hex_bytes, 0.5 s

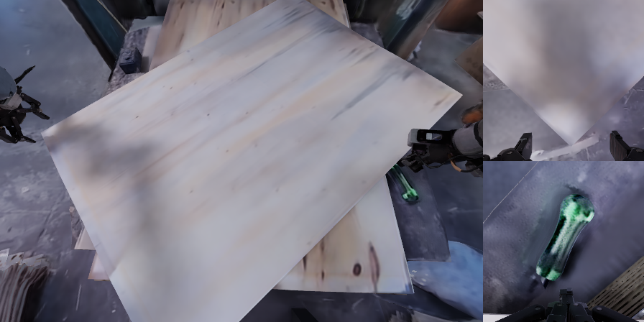R 501 576 237, -11 98 13, -76 0 -65, 0. L -686 553 350, 0 100 0, -9 0 -100, 87. Camera 665, -1 92 39, 100 1 0

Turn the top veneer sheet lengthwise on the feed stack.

800800800800800800FFE82681995A80080080000E
